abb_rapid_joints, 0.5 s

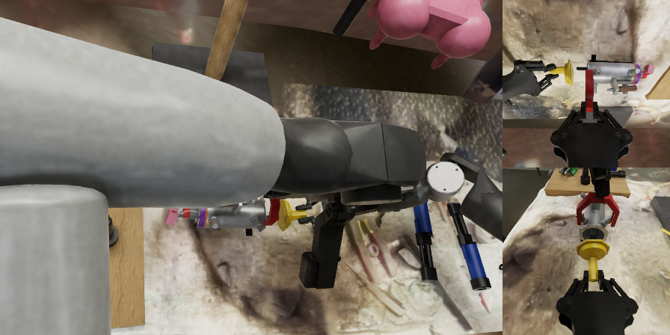R joints 72 57 -105 -80 51 -17 51, 394 -138 29, -2 84 -54, 100 6 5, 17. L joints -116 2 117 -94 -8 -3 -64, 394 -50 132, 28 0 -96, 1 100 0, 12. Camera 154 193 707, 43 -30 -85, -11 -95 28
T_ROB_R: MoveAbsJ [71.6,56.5,-105.0,-79.7,51.1,-17.2,51.4], vmax, fine, tool0;
T_ROB_R: g_MoveTo 17.0;
T_ROB_L: MoveAbsJ [-115.8,2.0,116.9,-94.4,-7.6,-2.7,-63.6], vmax, fine, tool0;
T_ROB_L: g_MoveTo 11.6;

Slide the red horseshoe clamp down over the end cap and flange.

T_ROB_R: MoveAbsJ [68.8,56.3,-104.8,-78.3,54.7,-18.1,50.9], vmax, fine, tool0;
T_ROB_R: g_MoveTo 0.0;
T_ROB_L: MoveAbsJ [-116.8,1.4,117.9,-94.3,-8.7,-2.8,-62.5], vmax, fine, tool0;
T_ROB_L: g_MoveTo 0.0;
